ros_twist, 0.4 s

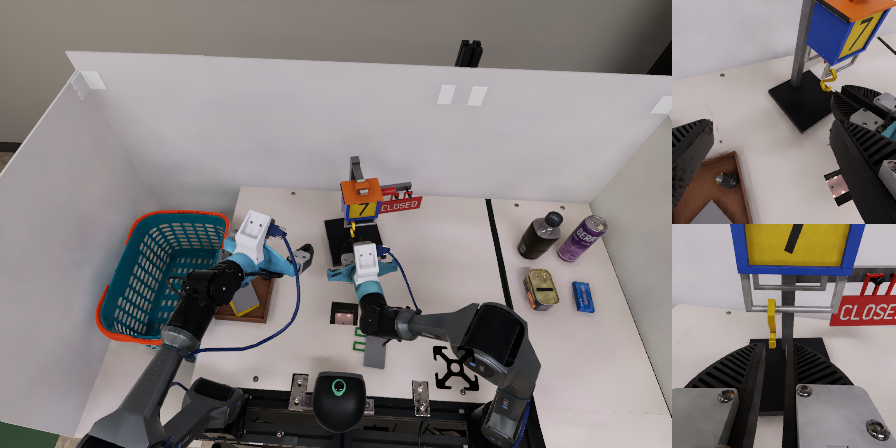R 373 13 129, 94 21 -26, 22 -98 0, 16. L 305 175 232, 75 -36 -56, -39 -92 7, 96. Camera -142 44 952, 57 2 -82, 6 -100 1

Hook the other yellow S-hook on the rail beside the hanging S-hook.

right_twist: {linear: {x: -0.012, y: -0.002, z: 0.004}, angular: {x: 0.00, y: 0.00, z: 0.00}}
right_gripper: {position: 0.017}
left_twist: {linear: {x: 0.000, y: 0.000, z: 0.000}, angular: {x: 0.00, y: 0.00, z: 0.00}}
left_gripper: {position: 0.097}
